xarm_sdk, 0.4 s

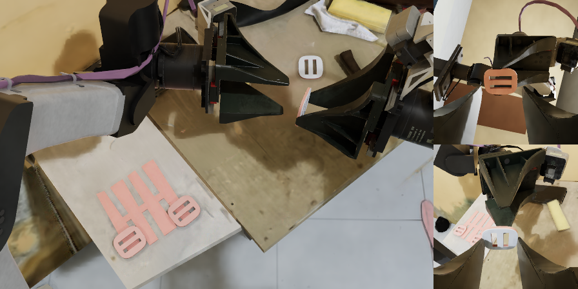R 289 -56 185, 35 94 0, 90 -34 -27, 37. L 313 -13 181, -1 -99 -10, 26 -10 96, 46. Camera 7 -3 708, 41 10 -91, 4 -99 -9
right.set_servo_cartesian([288.8, -56.1, 184.9, -90.5, -74.1, -20.2])
right.set_gripper_position(363)
left.set_servo_cartesian([313.2, -13.3, 181.2, 96.1, 15.3, 1.0])
left.set_gripper_position(452)

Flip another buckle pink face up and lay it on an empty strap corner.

right.set_servo_cartesian([288.8, -56.1, 185.0, -90.9, -74.1, -19.8])
right.set_gripper_position(298)
left.set_servo_cartesian([305.9, -26.6, 179.9, 96.2, 15.9, 1.2])
left.set_gripper_position(527)
